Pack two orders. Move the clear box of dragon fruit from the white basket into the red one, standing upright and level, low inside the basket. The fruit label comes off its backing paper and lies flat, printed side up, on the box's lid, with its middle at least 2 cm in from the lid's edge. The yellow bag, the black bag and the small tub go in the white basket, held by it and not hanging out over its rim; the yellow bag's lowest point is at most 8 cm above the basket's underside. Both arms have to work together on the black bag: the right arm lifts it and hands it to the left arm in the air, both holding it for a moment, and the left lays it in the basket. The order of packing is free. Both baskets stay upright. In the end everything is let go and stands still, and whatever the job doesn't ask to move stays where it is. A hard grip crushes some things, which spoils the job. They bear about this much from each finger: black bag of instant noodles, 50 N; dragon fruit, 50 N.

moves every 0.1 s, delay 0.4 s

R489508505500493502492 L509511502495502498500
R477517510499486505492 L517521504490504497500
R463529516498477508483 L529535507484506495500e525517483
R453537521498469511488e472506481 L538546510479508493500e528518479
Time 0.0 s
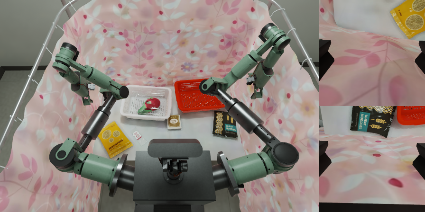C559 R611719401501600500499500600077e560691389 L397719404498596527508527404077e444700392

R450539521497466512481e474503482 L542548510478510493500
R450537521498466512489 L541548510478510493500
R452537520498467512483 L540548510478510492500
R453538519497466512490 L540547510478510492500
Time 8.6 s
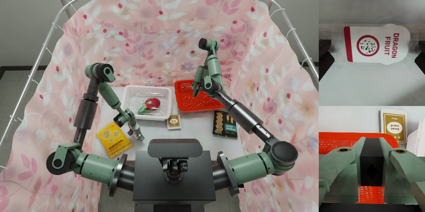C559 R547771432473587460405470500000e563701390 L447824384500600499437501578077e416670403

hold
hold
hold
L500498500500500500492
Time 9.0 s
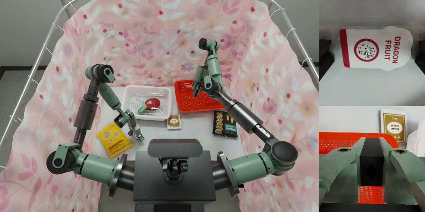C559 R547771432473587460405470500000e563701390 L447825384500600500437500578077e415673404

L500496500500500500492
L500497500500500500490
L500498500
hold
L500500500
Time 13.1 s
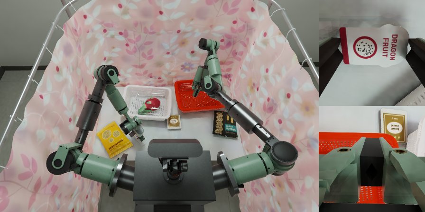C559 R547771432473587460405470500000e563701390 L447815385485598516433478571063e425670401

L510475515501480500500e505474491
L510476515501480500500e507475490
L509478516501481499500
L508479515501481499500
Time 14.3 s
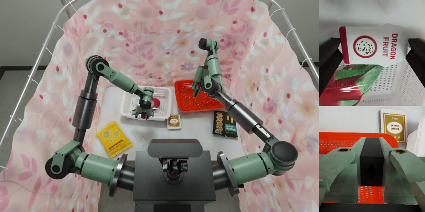C559 R547771432473587460405470500000e563701390 L459787405480598504402480492063e424647394

L503493516503481498500
L502494517503481497500
L502495516503482497500
L502496516503481497500
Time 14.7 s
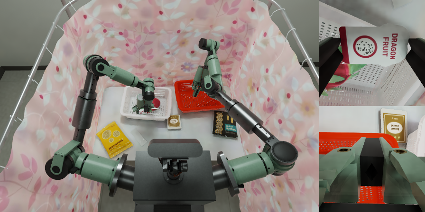C559 R547771432473587460405470500000e563701390 L461782412482598502408484463063e424644393

L502497517503481497500
L502499517502482497500
L503501517502481497500
L503502516502481497500e506503500
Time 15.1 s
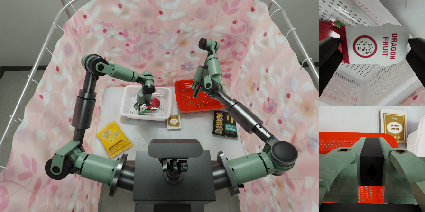C559 R547771432473587460405470500000e563701390 L462780419485599502423490437063e423644393

L503504516501481497500e505504501
L503506516501480497500
L503509516501481496500
L504511516500481496500
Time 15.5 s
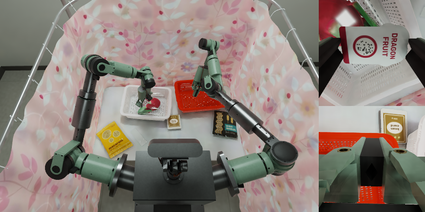C559 R547771432473587460405470500000e563701390 L463780426490599502445496417063e423645393

L504516518500483496500
L504521519500484497500
L503524511500487498500
L501526503500491498500
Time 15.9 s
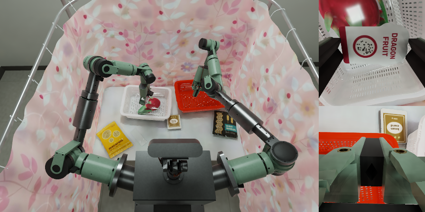C559 R547771432473587460405470500000e563701390 L465783434495600500473499404063e424649395

L500519500500495499500
L500511500500498499500e506505500
L500506500
L500503500
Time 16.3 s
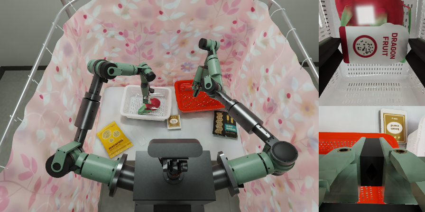C559 R547771432473587460405470500000e563701390 L466793439499600500492500400063e425657397

hold
hold
hold
hold
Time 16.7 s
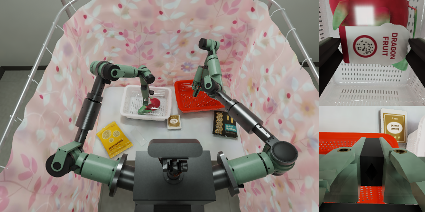C559 R547771432473587460405470500000e563701390 L466796439500600500494500400063e426659398

L500501500500499500514
hold
L501501500500500500510
hold
L498490500500500500494
L496480500500500500493
L492480501500500500475
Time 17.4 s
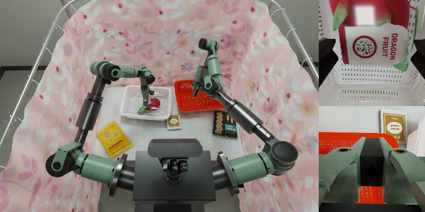C559 R547771432473587460405470500000e563701390 L466797439500600500495500400073e426658398

L489483500500500500479
L490488500500499500479
L493491501500499500493
L497496500500500500495
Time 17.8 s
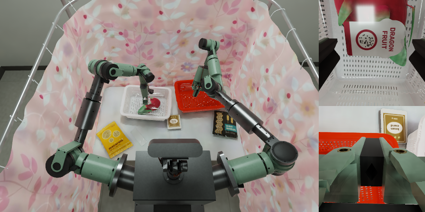C559 R547771432473587460405470500000e563701390 L465791439500600500495500400059e424655397

hold
hold
hold
hold
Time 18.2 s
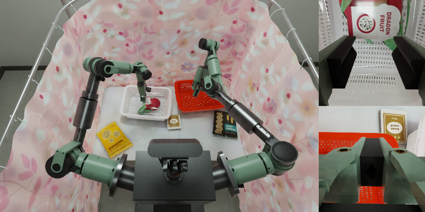C559 R547771432473587460405470500000e563701390 L462787439500600500495500400037e421651396

L493501499e499497499
L475505497500499498500e494488496
L454507496501496496500e488480493
L441504499504492495500e486476490
L442500501505491496500e488478490
L459498503504493499500e492486493
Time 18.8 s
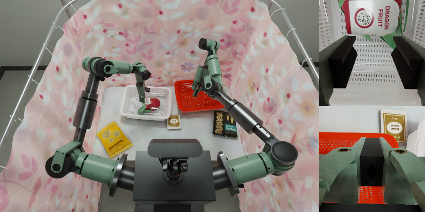C559 R547771432473587460405470500000e563701390 L457788438502600500495500400037e420648395

L485498502502497500500e497495498
L498499501
hold
hold
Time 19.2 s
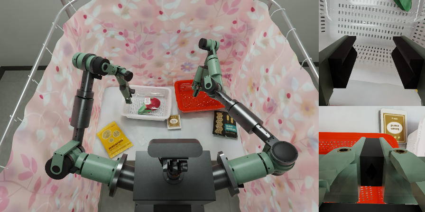C559 R547771432473587460405470500000e563701390 L434789438506600506506505400037e416641392

hold
R497501502501499500500e499500499
R490501507504494502500e498497500
R481501513508489504500e498492500
R472500519511484506500e497488500
R463500521514480507500e499484501
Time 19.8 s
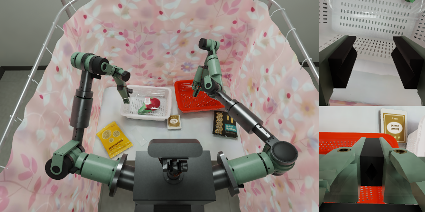C559 R547771432473588460404470499000e563700390 L433789439506600506506506400037e415640392

R455500520515477508500e497482500
R450500518516475509500e500479502
R447501512516473510500e498476500
R446502507516472510500e500475501
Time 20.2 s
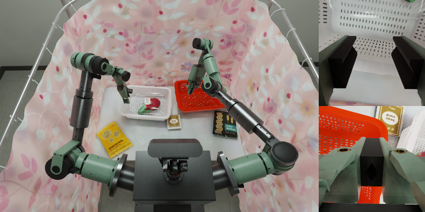C559 R537771439474591467409466476000e562696390 L433789439506600506506506400037e415640392

R450504501515473509500e500476500
R456507496514475508500e498475499
R464511491513477507500e496472497
R473513489512478506500e495472495
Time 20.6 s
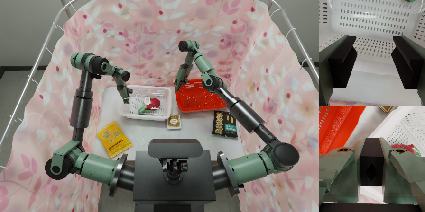C559 R512773445472594480438466429000e561685390 L433789439506600506506506400037e415640392

R481514487511482505500e496476495
R491514491511485504500e498475495
R500513493510488502500e498478495
R506513495509491501500e499481495
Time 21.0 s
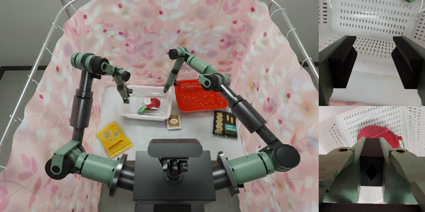C559 R495777443467594488472478406000e561674389 L433789439506600506506506400037e415640392

R510511497507492501500e499484495
R511508500506495500500e499487496
R509505501505497499500e499490496
R506502500503498500500e500494498
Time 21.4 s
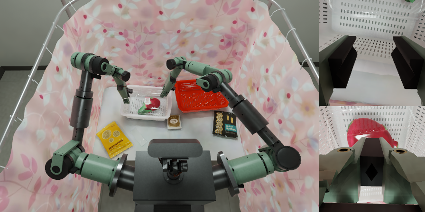C559 R494784439465594496493493400000e559665387 L433789439506600506506506400037e415640392

R502500501e500497499
hold
hold
hold
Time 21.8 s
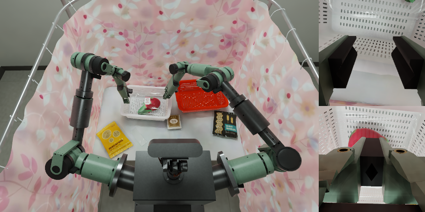C559 R498786439466594501499500400000e559660385 L433789439506600506506506400037e415640392

hold
L500509500
L500518500
R500505500 L500530499
R500509500 L500538499
R500514500 L499536498
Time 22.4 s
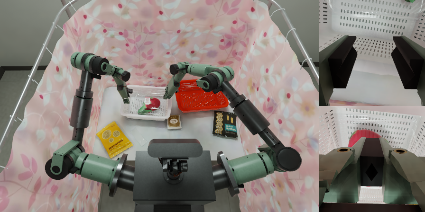C559 R498786439466594501499500400000e559660385 L434790439506600506506506400037e415642393

R500518500e506514507 L499531498
R501518499e507514508 L500526499
R500517499 L500522499
R500514500 L503516500500500497500
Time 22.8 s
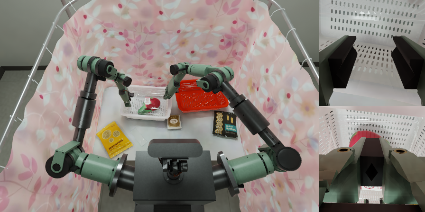C559 R498789440465594501498500400000e559662386 L434804438507600506506506400037e418651396

R500513499 L507513500500500495500
R497508499 L508510500500499494500
R494503500 L509507499500500493500
R495501500e503505503 L507505500501500495500
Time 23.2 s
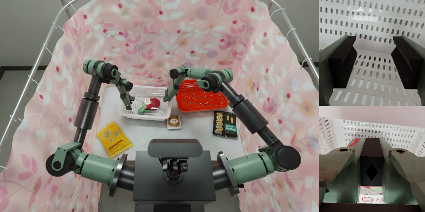C559 R498796439465594501499500400000e560667388 L434813438508599506506505400037e417659399

R497501499e505504503 L504504500501499496500
R496499500 L505501500
R495499500 L506499501
R494499500 L506498501
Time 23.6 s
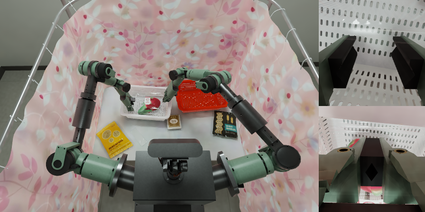C559 R495798440465594502499501400000e560670388 L437816439516598507506506400037e411663402

R494498500 L506498500
R496499500 L505496500
R498499499e507502504 L503494500
R498499499e508502504 L504489502
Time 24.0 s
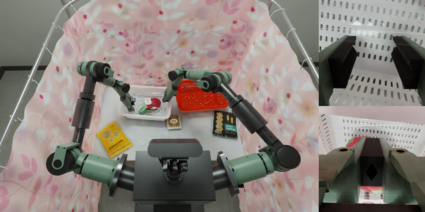C559 R496798440467594501499501400000e561671389 L438817438518598506506505400037e410663402

R498500500 L505485503
R497501500 L505483503
R496501499 L505483502500500498500
R495501499 L506483503
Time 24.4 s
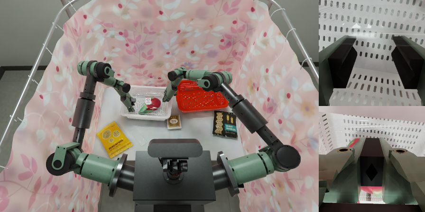C559 R496798440468595501500501400000e561671389 L439815437517598505506504400037e410661401

R494501500 L506484503
R494501500e505505503 L505487502
R494500499e506505503 L505490502
R494499500 L505495502
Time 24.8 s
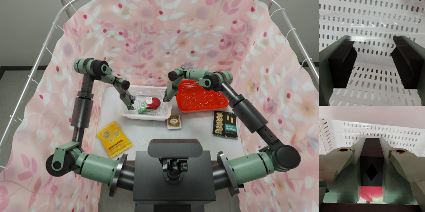C559 R497799440468595501500501400000e562672390 L439808437518598505505504400037e409656400

R494499500 L504498502
R494498500 L504499502
R494498500 L504499502
R494499500 L504499502
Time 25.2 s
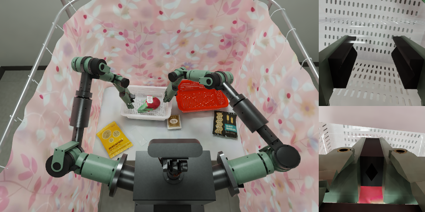C559 R498799441469595501501501400000e563673390 L439805437517598505505504400037e408653399

R494499499 L504499502
R494498500 L504499503
R494499500 L504499502
R494499499 L503499502
R494498500 L504499502
R494499500 L504499502
R495493499 L503494502501499498500
R496486500500501500500 L503488502
R496481499 L504483502
R496477500501501499500 L505481503502498498500
R497472500 L505478503502498497500
R497470500500500499500e504482497 L506475502502499498500
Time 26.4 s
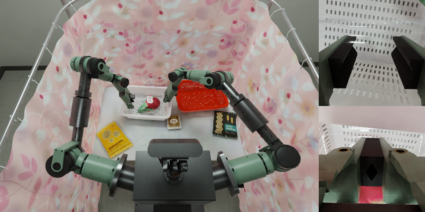C559 R498798440470595501501501400000e563671390 L439803437519598505505504400037e407651398

R498469501500500498500e504484497 L507474502502498498500
R498470501501500499500 L508474502501497497500
R497476501501500500500 L507479502501498497500
R497482500 L506484502
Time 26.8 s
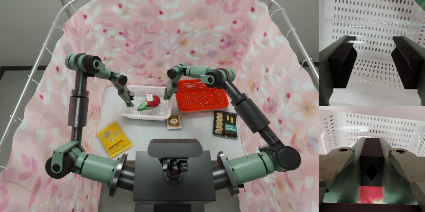C559 R498787440473596501501502400000e563664388 L440794436520598507506505400037e405644395

R496490499 L505492502
R495496500 L504497503
R495499499 L503499502
R495499499 L503499502
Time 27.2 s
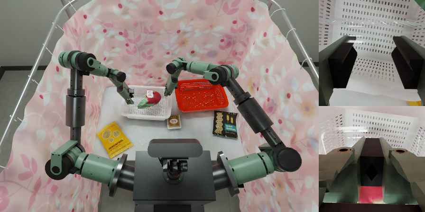C559 R500777441476597502502503400000e564658387 L442786436522597508508506401037e404638392

R494499499 L503498503
R495499499 L504498503
R495499499 L504499502
R494498499 L503499502
R495498499 L503499503
R495499499 L503499503
R497490500500500500500 L508492502501498498500
R499482501500499499500 L512486502501498497500
R510476503500499498500 L523483504501498496500
R520474504500500497500 L532482506501498494500
R526479506500500497500 L538489507502498493500
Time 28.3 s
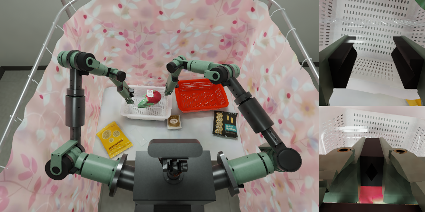C559 R500775441477597502503503400000e565656386 L442784436523597508509506401037e404637391

R529486506500500497500 L541495508502498493500
R530491506500501497500 L543499509501498493500
R530493507500501498500e521491504 L543501509501499494500
R531495506500500498500e522492505 L542502509501499494500
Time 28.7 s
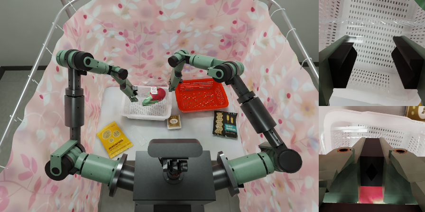C559 R510766443483599502505503400000e568650385 L453779436529595509511506401037e405635390

R531496506500500498500 L542502509501499494500
R530497506500501498500 L542502509501499494500
R531498506500501498500 L542502509501498494500
R531499506500501498500 L542502509501498495500
